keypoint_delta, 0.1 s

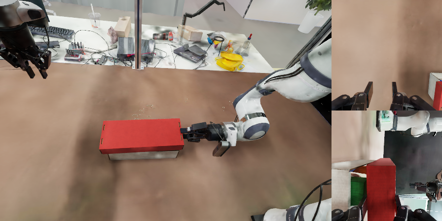R 145 582 367, -99 5 -9, -5 -100 -7, 47. L -393 407 458, -1 100 0, 99 1 10, 35. Camera 717, 10 76 64, 99 -13 0

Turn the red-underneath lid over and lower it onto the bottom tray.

R501509498497460498501539502 L500500500505500500496500499
